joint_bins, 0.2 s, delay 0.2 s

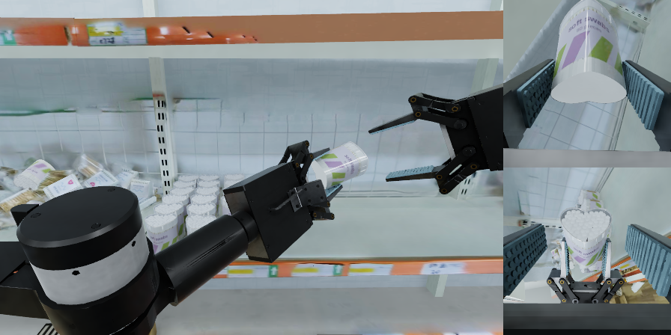R joints 54 9 -110 124 70 83, 458 -210 226, 66 63 -41, -21 -37 -90, 70. L joints -38 70 -111 149 -49 151, 486 -133 189, 73 -68 8, -22 -34 -91, 58. Torso joints 54. Base. Camera 93 0 318, 95 -1 -30, -1 -100 0

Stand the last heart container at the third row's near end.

117 140 130 121 116 131 220 128 128 128 128 128 128 161 128 128 128 129
